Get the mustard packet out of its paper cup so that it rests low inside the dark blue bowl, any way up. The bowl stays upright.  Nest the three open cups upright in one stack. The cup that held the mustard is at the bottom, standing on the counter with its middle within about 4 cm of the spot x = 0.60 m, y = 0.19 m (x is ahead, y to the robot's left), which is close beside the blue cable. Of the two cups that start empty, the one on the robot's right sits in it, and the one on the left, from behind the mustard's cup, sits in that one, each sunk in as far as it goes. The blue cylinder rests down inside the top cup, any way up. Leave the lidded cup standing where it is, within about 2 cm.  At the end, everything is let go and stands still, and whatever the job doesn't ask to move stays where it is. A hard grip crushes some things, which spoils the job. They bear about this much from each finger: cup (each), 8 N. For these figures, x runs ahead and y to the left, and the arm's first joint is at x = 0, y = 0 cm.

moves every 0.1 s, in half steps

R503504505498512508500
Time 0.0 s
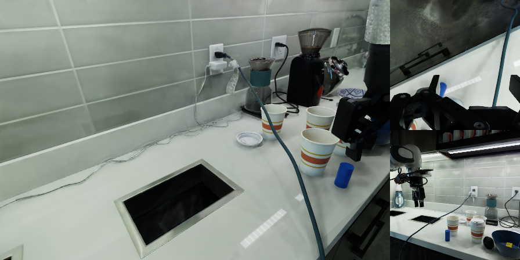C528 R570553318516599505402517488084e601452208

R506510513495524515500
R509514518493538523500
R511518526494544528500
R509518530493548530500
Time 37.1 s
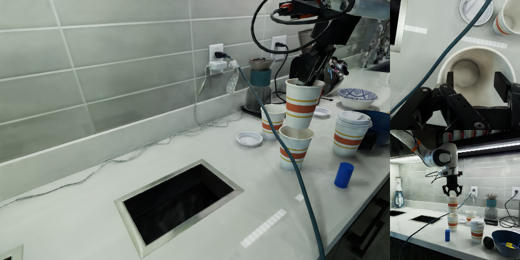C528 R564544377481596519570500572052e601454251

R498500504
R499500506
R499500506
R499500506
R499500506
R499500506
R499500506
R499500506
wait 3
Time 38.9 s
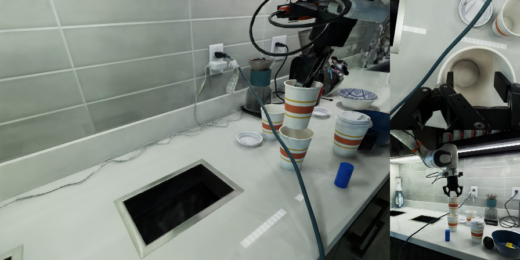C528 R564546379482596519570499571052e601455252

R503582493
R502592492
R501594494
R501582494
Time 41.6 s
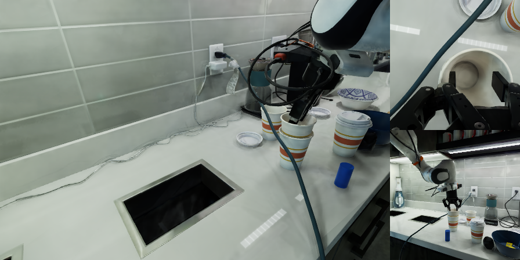C528 R564566378482596523570496571047e599457257

R501422521
R502432548494500499500
R504454556493502497500
R508484577492502498500
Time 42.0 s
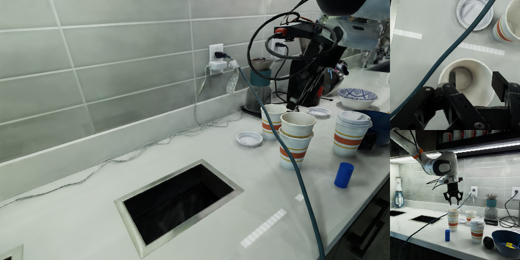C528 R563554382480595523569497572047e600457256

R509510593491502496500
R508526603491502496500
R507536613491502496506
R506538619493502497506
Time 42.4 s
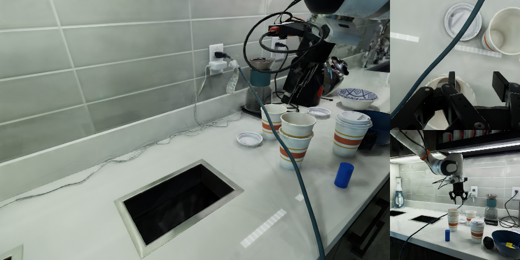C528 R564555393481596522570498572051e598461265

R504538616493500497500
R505540613493500497500
R504542604492500498500
R505540594493500497500
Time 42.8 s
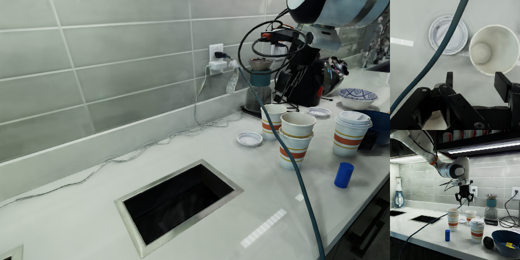C528 R564559406481596521570498571053e596469277

R504538582494500499500
R504530563
R504526552494500499500
R504522545494500499500
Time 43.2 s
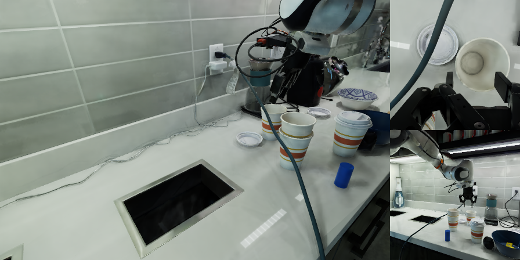C528 R563563414481596521570499571053e595476284

R504520540494500499500
R504522537
R507522533494500499500
R506524532494500499500
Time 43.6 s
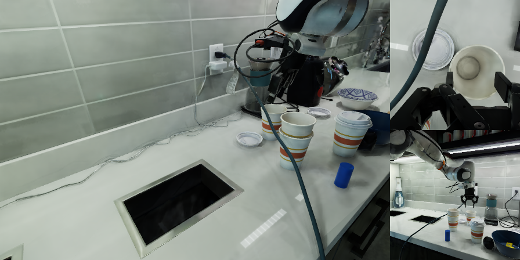C528 R563564417481596520570499571053e595480287

R506522529494500499500
R505522527
R507518522
R508516516
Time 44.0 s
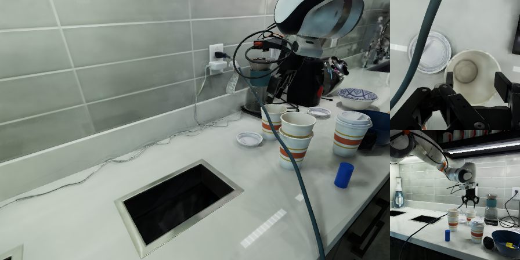C528 R563565420481596520570499572053e595483289

R507514512
R508512509
R507512507
R507514507
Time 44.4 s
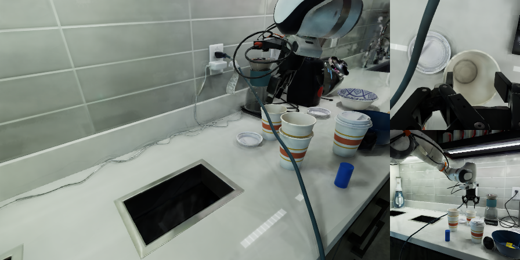C528 R563565420481596519570500572053e595484290

R507512507
R505508508
R503504505
hold
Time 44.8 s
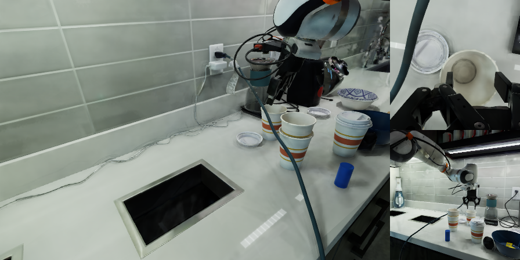C528 R564567421481597518570500572053e595486292

hold
R499496498
hold
hold
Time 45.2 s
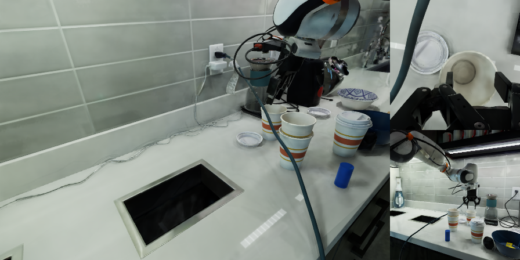C528 R564567422481597518570500572053e595486292

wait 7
R502500496
R502500496
hold
hold
hold
R500516496
R499530494
R497542495
R496548500
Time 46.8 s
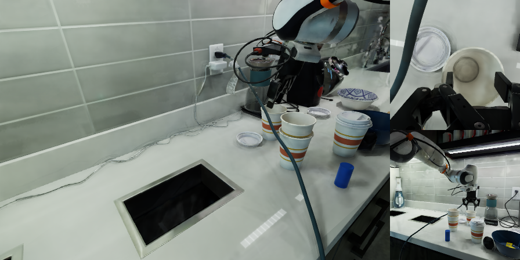C528 R564570420482597516570501572053e594486292

R496548505
R496548509
R496546512
R496544512
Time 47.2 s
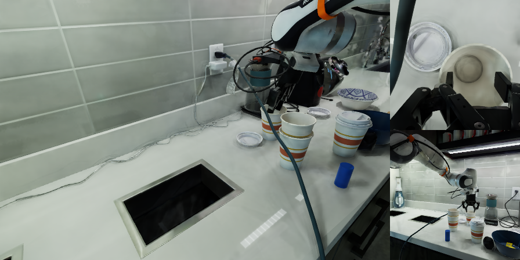C528 R564576419482597516570501571053e594487292

R494542513
R494546509
R493544507
R493542504
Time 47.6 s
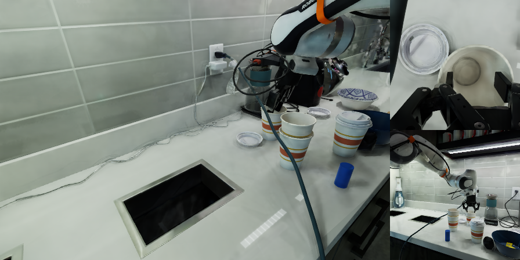C528 R564577420482597518571500571053e594487292

R494540501
R494538501
R496518505
R497498507
R500478512
R503458517
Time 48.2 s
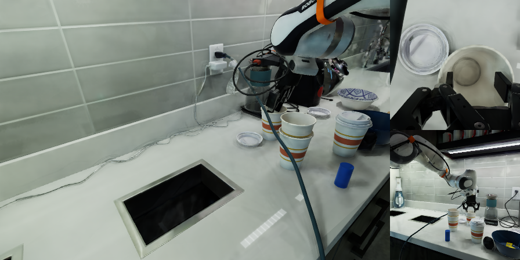C528 R564577420482597518571500571053e594487292

R508430521
R509410522
R507386507
R505370492
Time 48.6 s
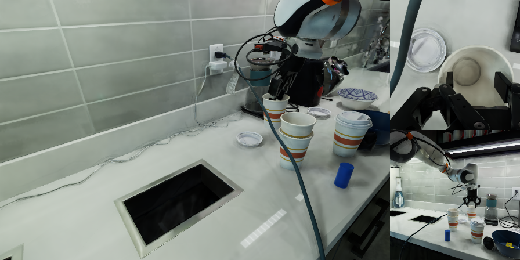C528 R565565421482597518570500571053e595485291

R501364468
R500362448
R500374425
R501390403
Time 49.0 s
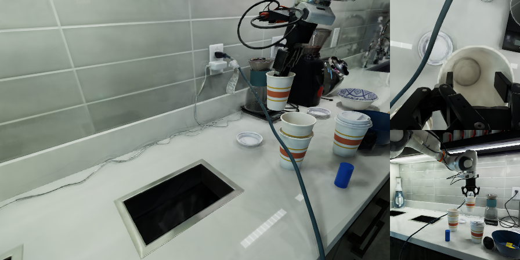C528 R565545416480596519570500572053e596477284

R501424388
R501454381
R502476383
R503490387
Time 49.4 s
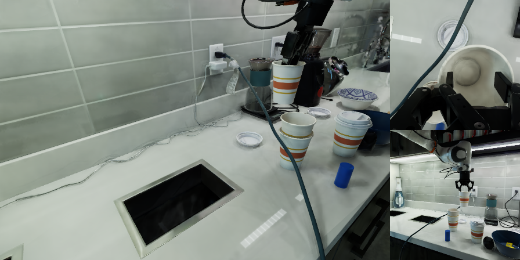C528 R564536401480597516569502572053e598465271

R503494399
R503496411
R503496425505502497500
R503496448505502497500
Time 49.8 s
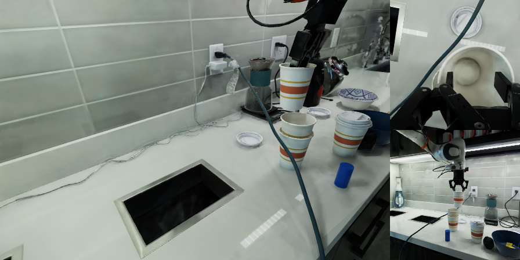C528 R564535388481597515570503572053e599458261

R501496460506502499500
R498496471506502499500
R497496476506500499500
R496496479506500499500
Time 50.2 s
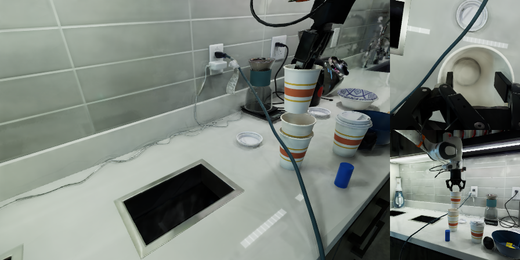C528 R565535382481597515570503572053e600456255

R497494483508500497500
R496494486508500497500
R496492486508502497500
R494492487508502497500
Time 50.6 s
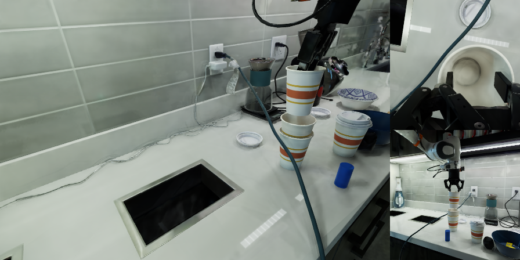C528 R565535379481597515570503572053e601455252

R494492494506502499500
R496492500506500499500
R494494506506500499500
R496494509506500499500
